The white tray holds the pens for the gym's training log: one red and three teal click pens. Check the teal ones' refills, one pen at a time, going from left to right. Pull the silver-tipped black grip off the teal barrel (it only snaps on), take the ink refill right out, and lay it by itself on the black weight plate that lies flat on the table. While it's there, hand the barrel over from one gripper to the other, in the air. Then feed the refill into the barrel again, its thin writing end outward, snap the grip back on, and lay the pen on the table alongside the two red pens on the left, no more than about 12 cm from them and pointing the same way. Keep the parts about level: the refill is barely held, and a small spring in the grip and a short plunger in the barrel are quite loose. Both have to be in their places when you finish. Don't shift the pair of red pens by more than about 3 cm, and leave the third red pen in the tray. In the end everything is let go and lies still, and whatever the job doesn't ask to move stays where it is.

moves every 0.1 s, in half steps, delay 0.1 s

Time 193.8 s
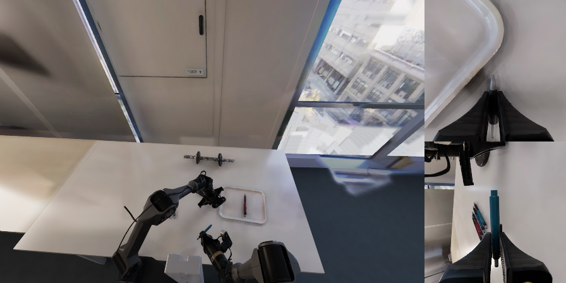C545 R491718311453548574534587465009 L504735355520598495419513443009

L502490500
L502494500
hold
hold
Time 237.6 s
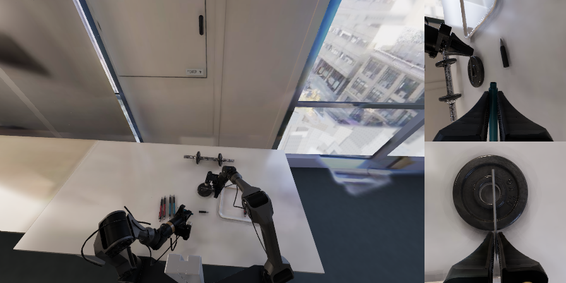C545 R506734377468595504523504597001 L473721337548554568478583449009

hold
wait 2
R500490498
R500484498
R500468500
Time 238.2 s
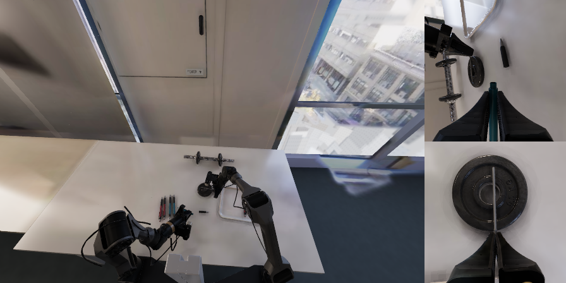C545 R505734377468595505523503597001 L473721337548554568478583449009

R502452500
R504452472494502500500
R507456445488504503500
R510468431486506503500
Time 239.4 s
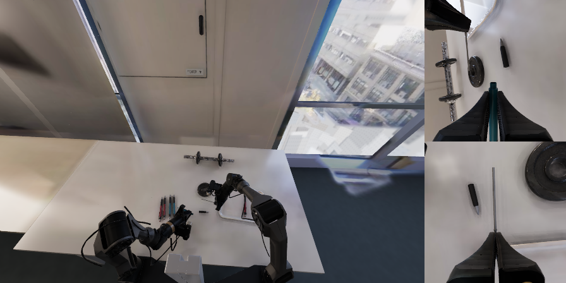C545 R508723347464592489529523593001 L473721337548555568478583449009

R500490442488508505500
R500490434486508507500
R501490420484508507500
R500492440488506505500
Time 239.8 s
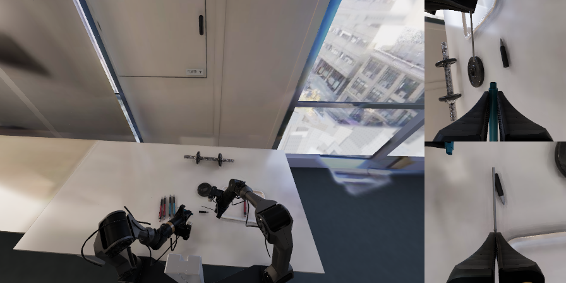C545 R508722336461590483532530590001 L473721337548555568478583449009

R496492444490506505500
R495492448490506505500
R495494446488508505500
R495494454490506505500
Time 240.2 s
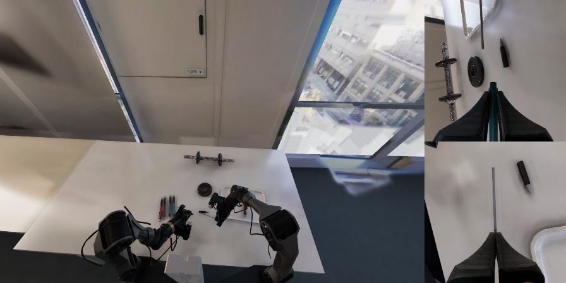C545 R508721326458588479533536587001 L473721337548555568478583449009

R496496470492506502500
R489496491 L504500498
R482496503 L508500496
R478496507 L508500496
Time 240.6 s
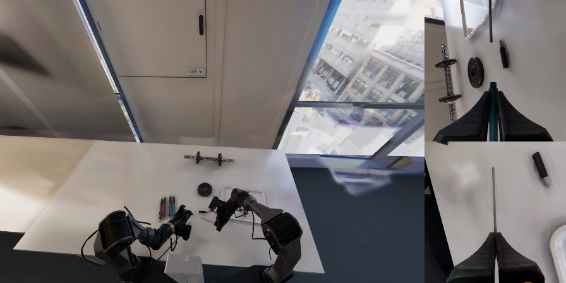C545 R507721322457587477534539585001 L474721336549554568478583449009

R483496511
R489498511 L504502500
R495500508 L508502498
R497500508 L506502500
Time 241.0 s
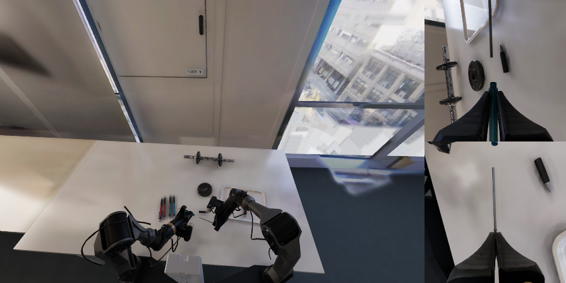C545 R506721322457587477534539585001 L475721335550554568478583450009

R497500508 L506504500
R497500508 L508506498
R496500506 L504506498
L498508500
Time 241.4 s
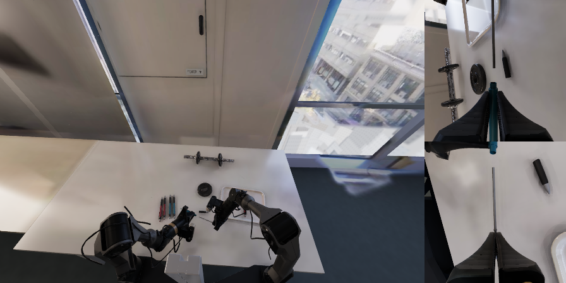C545 R505721323457587478535539585001 L477720335550553568479584450009

L494508502
L496508502
L496508502
L494508502
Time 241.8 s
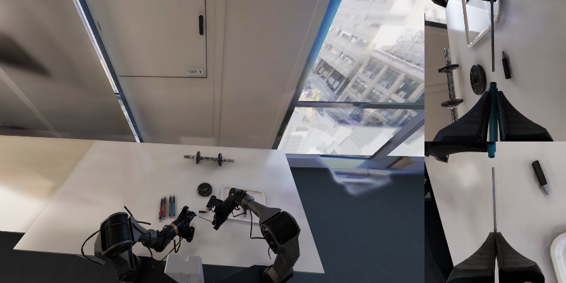C545 R505721323457587478535539585001 L477720335550554568479584450009

L496508500
L496504500
hold
hold
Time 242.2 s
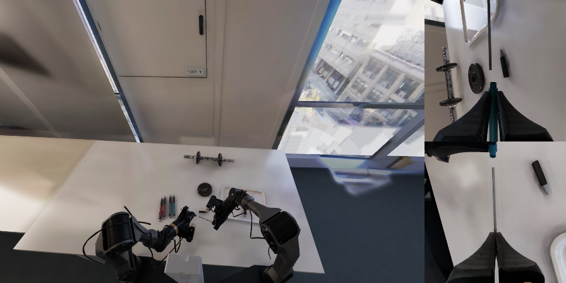C545 R505721323457587478535539585001 L477721335549554568478583449009

hold
L504500500
L510498497
L516496495
L518496495
L518498495
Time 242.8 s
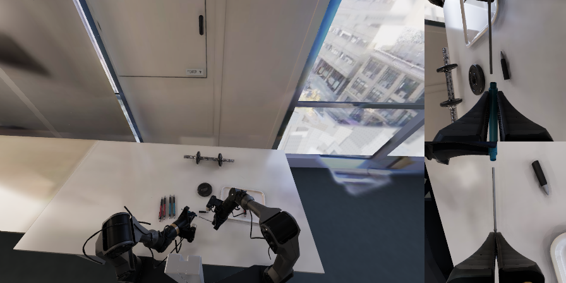C545 R505721323457587478535539585001 L479721334549554568478583449009

L518498495
L516498495
L516500493
L518502493
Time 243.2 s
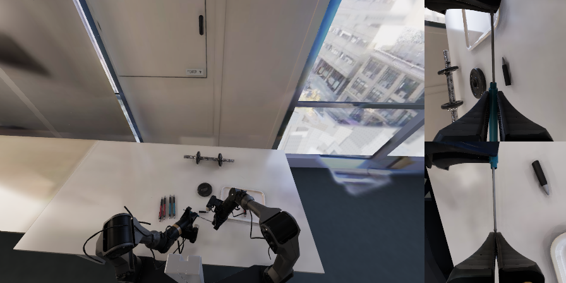C545 R505721323457587477535539585001 L481720334549554569478584450009

L516502493
L510500497
L506500498
L504500498
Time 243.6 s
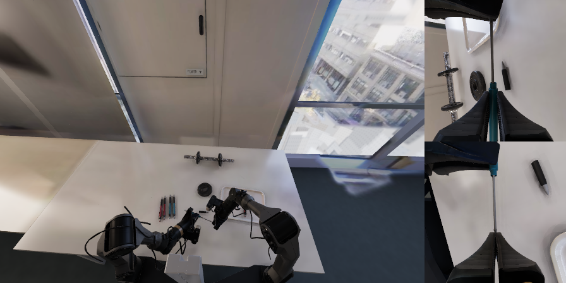C545 R505721323457587477535539585001 L483721333548554569478584450009

hold
hold
hold
L520500493
L533500488
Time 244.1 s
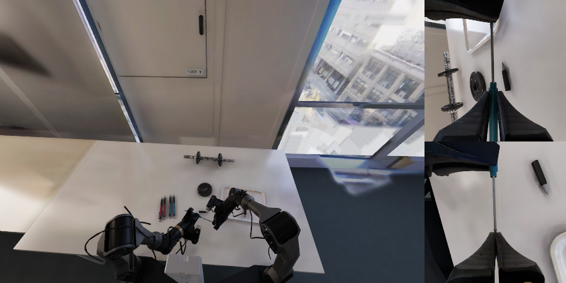C545 R505721323457587477535539585001 L484721333549554569478584450009

L535500486
L529502488
L525502490
L522500493
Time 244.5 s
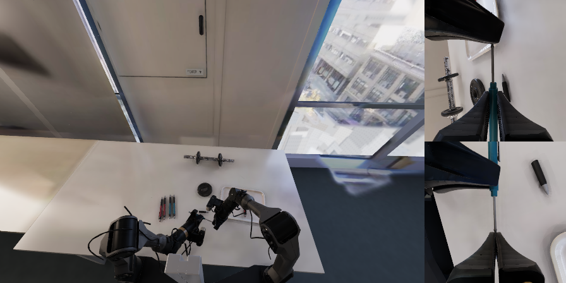C545 R505721323457587477535539585001 L489721330549554568479583449009

L518500493
L516502495
L516502495
L514502495
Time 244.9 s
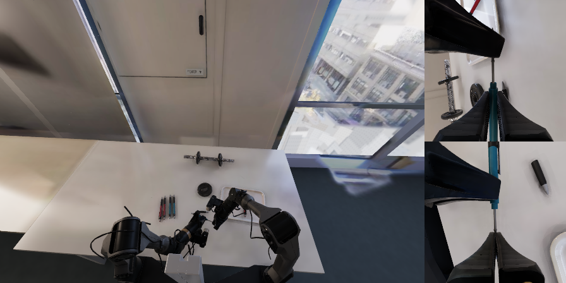C545 R505721323457587478535539585001 L493721329549554569479584449009

L512502495
L506502498
hold
R500498500500498500522
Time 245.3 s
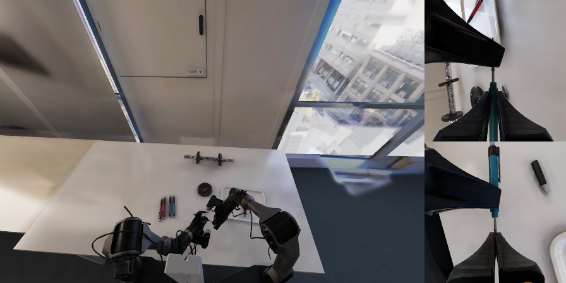C545 R505721323457587478535539585001 L494721329549554569479584449009

R500498498500498500522
R500500498500500500514
hold
hold
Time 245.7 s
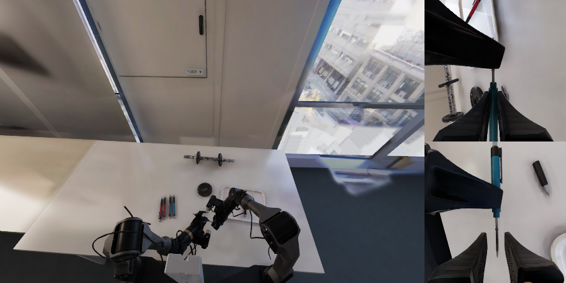C545 R505721323457587477534539585022 L494721329549554568477584450009

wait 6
R508488503
R514474507
R500472526510492499500 L486504507
R485472543520482497500 L471508512
R466486560530476494500 L451510517
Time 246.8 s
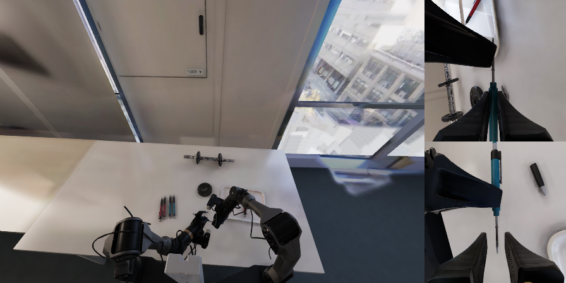C545 R504717326457588480532536588022 L493722329548555569479583449009

R454502565532472492500 L441506520
R465510550524480493500 L457500515
R463516554524480493500 L459492515
R462518559526480492500 L457488517
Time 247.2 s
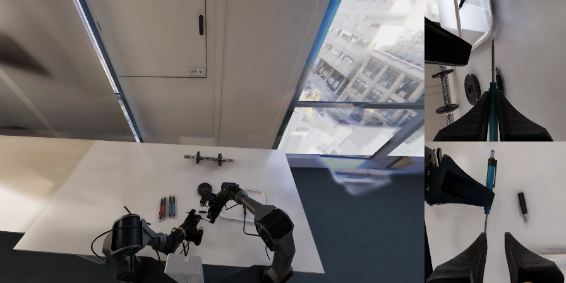C545 R498718334462591487522523595022 L484724332547556568478582448009

R463518554526480492500 L459488515
R467518548524482494500 L463490512
R473518542522484495500 L467490512
R476516538520486495500 L469490510
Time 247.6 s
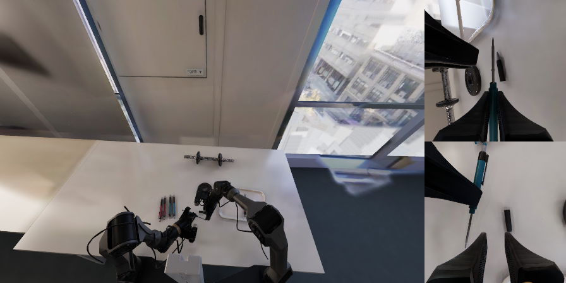C545 R492721340465594493514513598022 L478723335547556568478582448009

R480514533518486495500 L474490508
R488510527514490497500 L482490503
R493510518510494497500 L486490501
R497510514506496500500 L486492503
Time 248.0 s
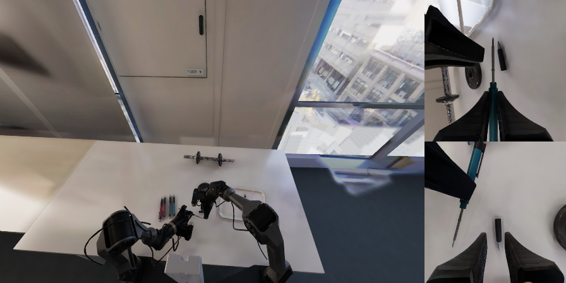C545 R489724344467594498508505600022 L474723337547556568478582448009

R499512512 L484492503
R499514510 L482492503
R499514508 L482492503
R500514506 L486492501
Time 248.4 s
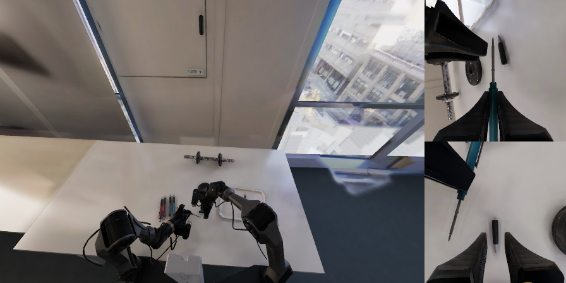C545 R489725344467595499507504600022 L471722338547556568478582448009

R500510504 L494492498
R500508502 L498492496
R502506502 L500492496
R502506502 L500494496
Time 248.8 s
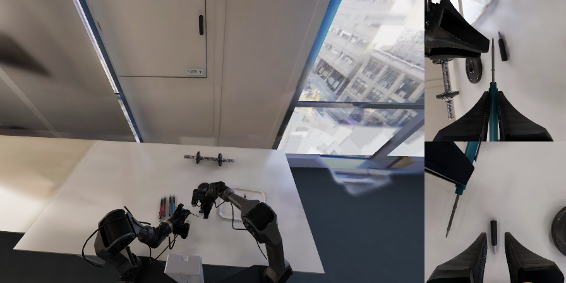C545 R489726345467594499506503600022 L470722338547556568478582448009

R500506502 L498494496
R500506502 L498494496
R500504502 L500496498
hold
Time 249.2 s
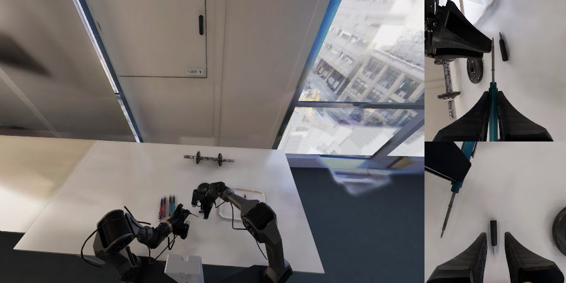C545 R489726345467595499506503600022 L470722338548555568478583449009

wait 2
R500516498
R500532496
R500542496
R498546494
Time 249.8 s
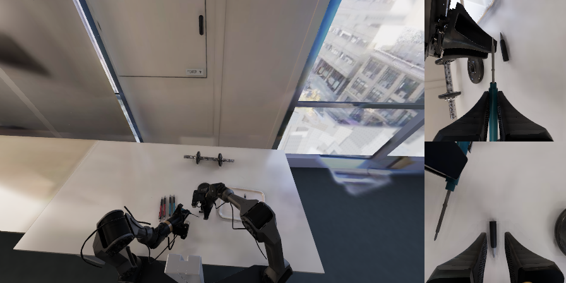C545 R489730345467595499507503600022 L470721338548555568478583449009

R496534496
R496524496
R498514498
R498510498
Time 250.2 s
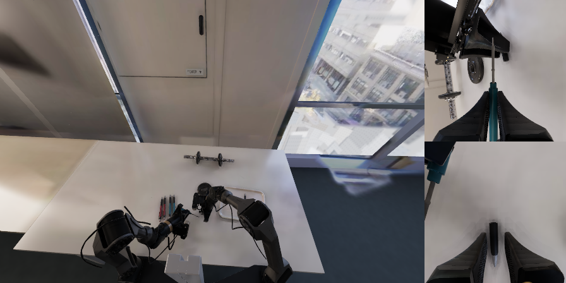C545 R489735344467595499507503600022 L470721338548555568478583449009

R498506498500498498490
R498504496500498498490
R500504496500500498495
R500502496
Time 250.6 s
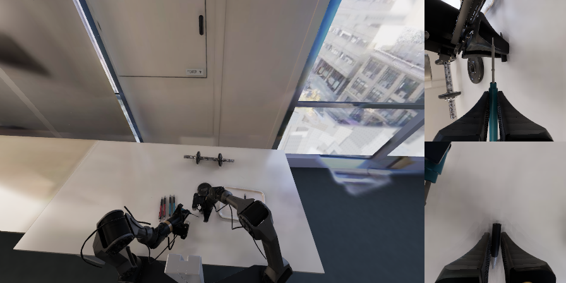C545 R489736345467594500507503600013 L470721338548555568478583449009

R500502496
R500502496
R500502496500498498488
R502502498500498498488
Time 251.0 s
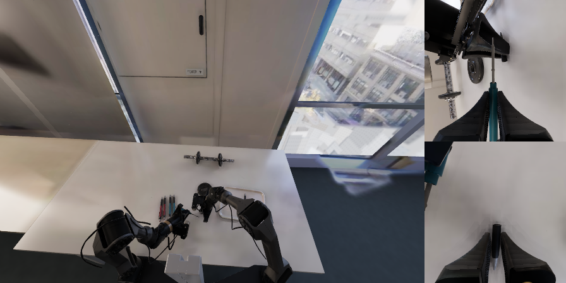C545 R489736344467594500507503600009 L470721338548555568478583449009

R502502498500498500492
R502502498498500500492
R502502498498500500492
R502494498
R502486498
R502470500
R500454500
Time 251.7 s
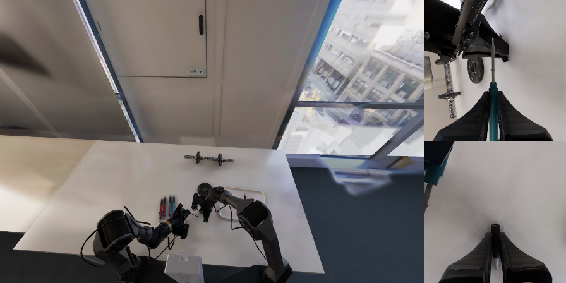C545 R489736344468595499507503600009 L470721338548555568478583449009

R513446485492508502492
R523444477484518505492
R538452460476526507492
R549462445470530508492
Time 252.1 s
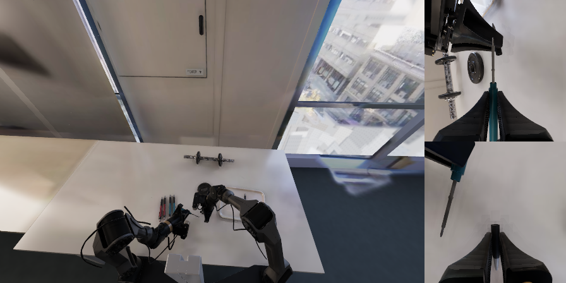C545 R493729340469595494512510599009 L470721338548555568478583449009

R546466437469532510492
R536466442471530512492
R523470458479524509492
R508470465479522511492 L508500496
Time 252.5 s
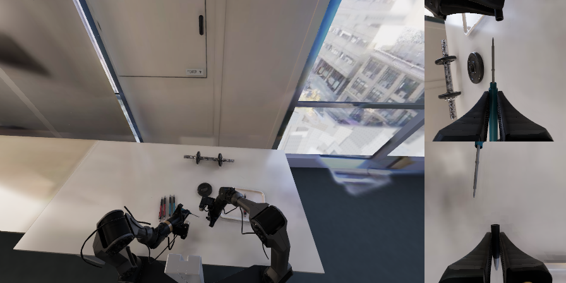C545 R500726330464592484527527593009 L470721338548555568478583449009

R498470470479520511492 L514500493
R496470470479520513492 L518500493
R495474480485516511492 L512500499
R495478490493510508492 L514500501
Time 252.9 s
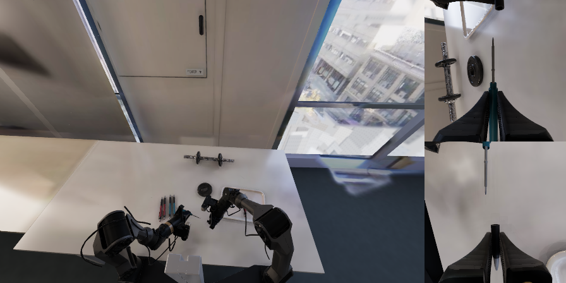C545 R501724325460589478533536587009 L472721336549554568478583449009

R496482500498506506492 L516502499
R496484502500504504492 L518502497
R498484502 L514506497
R498484502 L514508497
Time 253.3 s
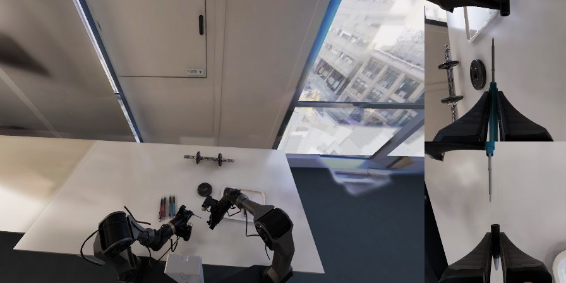C545 R500723324459588477535539586009 L474720336550553569479584450009

R498488502 L514508495
R498494502 L514508495
L508508498
L504510500
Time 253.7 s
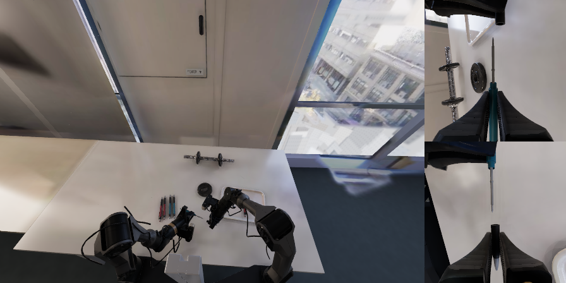C545 R500722325457588478535539585009 L476720335550553569479584450009

L502510500
L502508500
L502508502
L502508502
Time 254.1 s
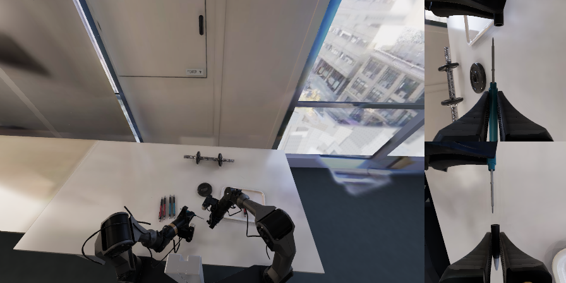C545 R500722325457588478535539585009 L477721335549553569479584450009

L502506500
hold
hold
hold
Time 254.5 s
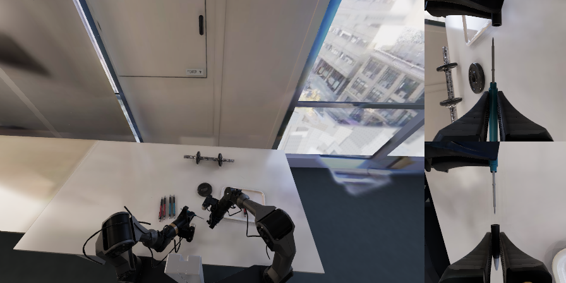C545 R500722325457588478535539585009 L477721335549554568478583449009

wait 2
R500498500
R500496502
R500494502 L504500498
R500494502 L508500498
R500494504 L508500498
R500496504
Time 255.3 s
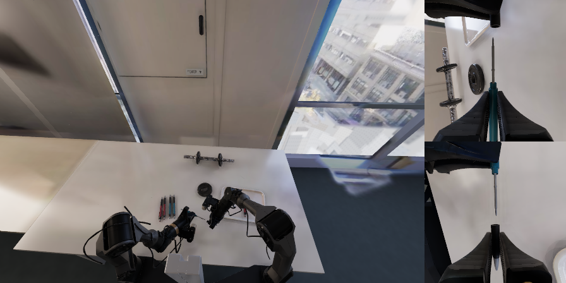C545 R500721324457587477535540585009 L478721335549554568478583449009

R498496506
R498496506
R498496506
hold
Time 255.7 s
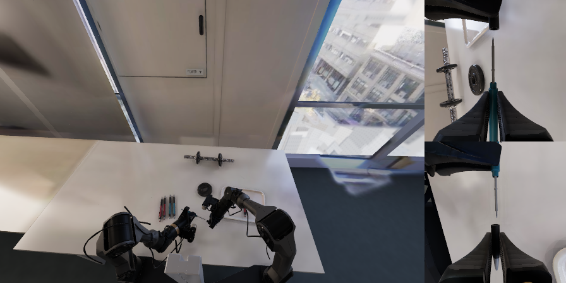C545 R500721325457587477535540585009 L478721335549554568478583449009

hold
hold
hold
hold
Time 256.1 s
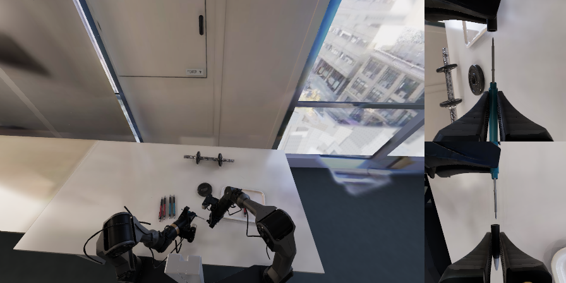C545 R500721325457587478535539585009 L478721335549554568478583449009

L500498500
L502498498
L508498496
L514496495
L516496495
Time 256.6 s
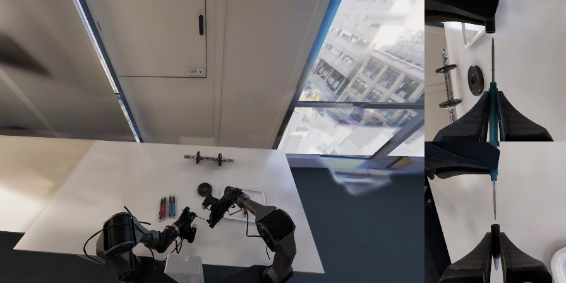C545 R500721325457587478535539585009 L479721334549555568478583449009

L514498495
L514500495
L514500495
L510500497
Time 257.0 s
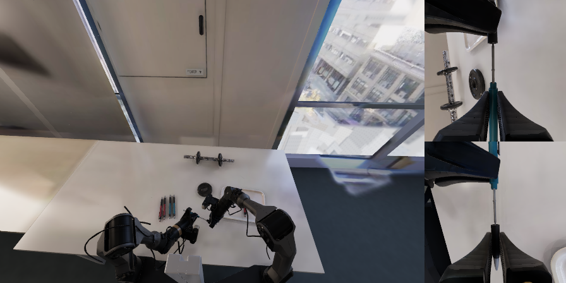C545 R500721325457587478535539585009 L481721333549554568478583450009

hold
hold
hold
hold
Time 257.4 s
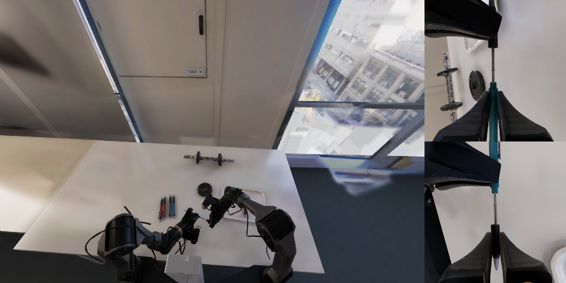C545 R500721325457587478535539585009 L482721333549554568478583450009

L502500498
L506500498
L508500498
L508500496
L512500493
L518500493
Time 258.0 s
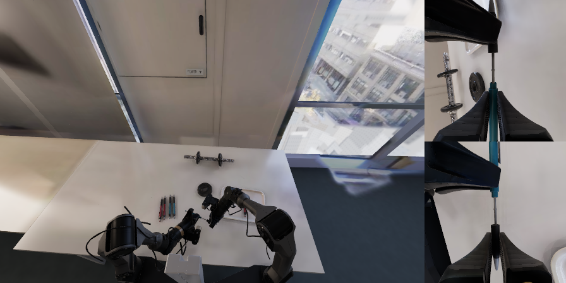C545 R500721325457587478535539585009 L484721332549554568478583450009

L522500493
L524500493
L521500491
L521500491
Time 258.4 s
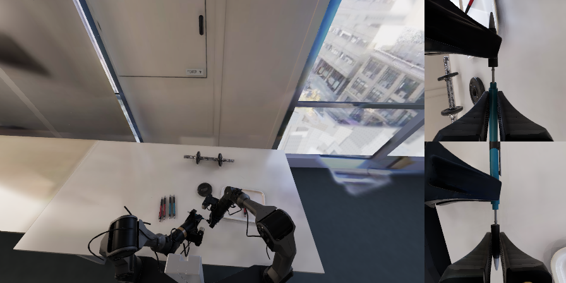C545 R500721325457587478535539585009 L487721331549554568478584450009

L519500491
L520500493
R496500500500500504492 L521498491
R492498502 L523498489500504498492
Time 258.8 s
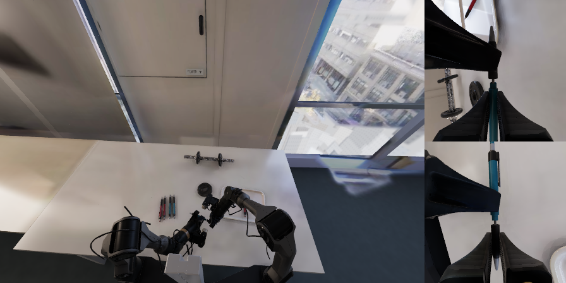C545 R500721325457588478535539585009 L491721329548554569479583449009

R488496505502502506492 L525498486500506498492
R484496505502504508492 L527498486500508496492
R484496505501504508492 L525498486500510496492
R484494507502504508492 L521496487500508498492
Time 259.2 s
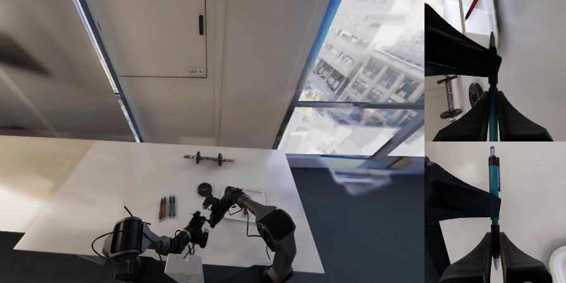C545 R501721325457587478535539585009 L492722329548554569480583448009

R482494507502504506492 L521496489502508498492
R482494507502504506492 L521496489502510498492
R482492507502504506492 L521494489502510498492
R482492507502504506492 L519494489500508498492
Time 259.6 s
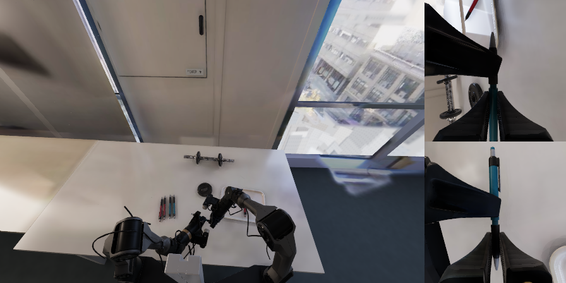C545 R501721325457587478535539585009 L492722329548554569480583449009

R484492507502504506492 L519496489500508498492
R486494505500504506492 L517496489500508498492
R488494505 L517496489500508498492
R488494505 L517496489500508498492
